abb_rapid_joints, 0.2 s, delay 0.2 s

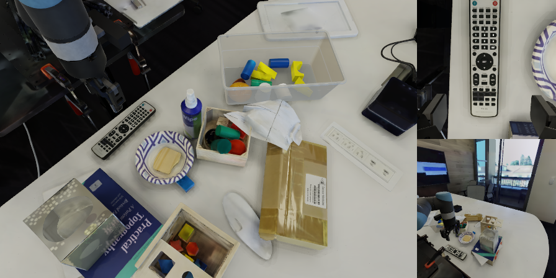R joints -218 -86 150 -152 -91 -131, 315 -80 184, -3 0 -100, 100 5 -3, 68. Camera 716 -191 670, -30 34 -89, 74 67 1
MoveAbsJ [-217.5,-86.3,149.5,-151.9,-91.2,-130.7], vmax, fine, tool0;
g_MoveTo 68.0;

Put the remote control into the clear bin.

MoveAbsJ [-217.6,-57.6,151.5,-182.4,-91.2,-130.7], vmax, fine, tool0;
g_MoveTo 68.1;
